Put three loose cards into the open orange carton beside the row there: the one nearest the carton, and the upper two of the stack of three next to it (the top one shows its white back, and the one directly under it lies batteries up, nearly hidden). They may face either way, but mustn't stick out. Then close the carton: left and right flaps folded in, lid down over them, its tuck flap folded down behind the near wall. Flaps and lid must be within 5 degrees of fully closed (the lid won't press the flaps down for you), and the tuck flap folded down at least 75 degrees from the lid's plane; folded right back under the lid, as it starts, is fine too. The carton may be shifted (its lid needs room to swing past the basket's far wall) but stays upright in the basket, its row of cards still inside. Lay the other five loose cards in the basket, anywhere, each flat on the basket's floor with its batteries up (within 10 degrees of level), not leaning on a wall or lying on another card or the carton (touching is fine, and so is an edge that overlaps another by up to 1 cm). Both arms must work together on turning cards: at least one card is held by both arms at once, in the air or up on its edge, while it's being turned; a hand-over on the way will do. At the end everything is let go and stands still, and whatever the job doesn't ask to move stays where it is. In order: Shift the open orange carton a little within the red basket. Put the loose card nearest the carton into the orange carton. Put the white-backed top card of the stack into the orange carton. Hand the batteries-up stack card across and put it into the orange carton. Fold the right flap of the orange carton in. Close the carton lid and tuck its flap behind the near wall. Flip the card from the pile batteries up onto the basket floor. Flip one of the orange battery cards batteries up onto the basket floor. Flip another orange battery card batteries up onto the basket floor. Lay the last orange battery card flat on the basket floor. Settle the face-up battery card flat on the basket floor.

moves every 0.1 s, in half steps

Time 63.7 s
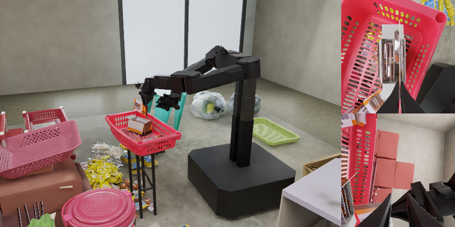C520 R478654704436493423517402495023e508635815 L458658712472593524563499578002e532597652

L495520496497500501499
L495516496
L496516492e503518499
L497516490e503520497
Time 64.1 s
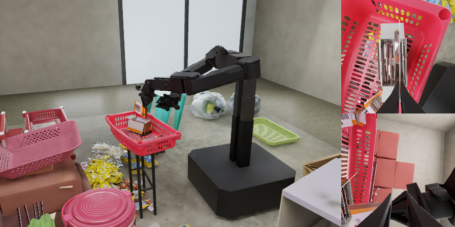C520 R478654704436493423517402495023e508635815 L458662712472593522564502576002e531599653

L498512493504496499499
L496500492
L493494489
L495496490
L495496490
L495496490
L495496490
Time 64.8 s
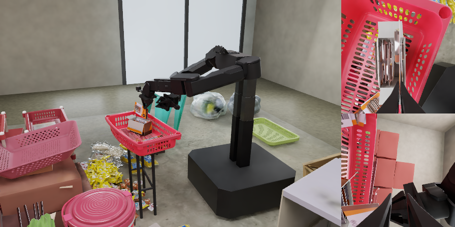C520 R478654704436493423517402495023e508635815 L459663712472593523564501577002e531601653

L495496490
L496498488
L497500490
L497500490
L499502491
L497500490
L499502491
L499502491
L499502491
L499502491
L499502491
L499500491
L502512488493498491499
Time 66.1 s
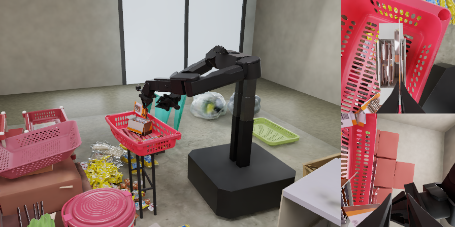C520 R478654704436493423517402495023e508635815 L458663712473594522564501577002e531601653

L507522486486498484499
L502516494491498488499
L505514515496502492499
L505514515496502492499
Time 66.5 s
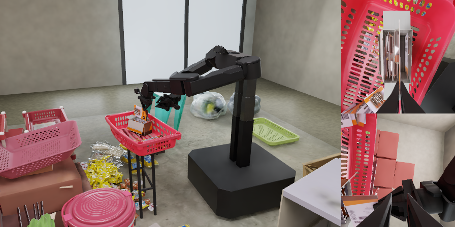C520 R478654704436493423517402495023e508635815 L458665708478596516563502578002e530601655

L507518511495500492499
L507514511498500493499
L508516513500502494499
L508518513500502494499
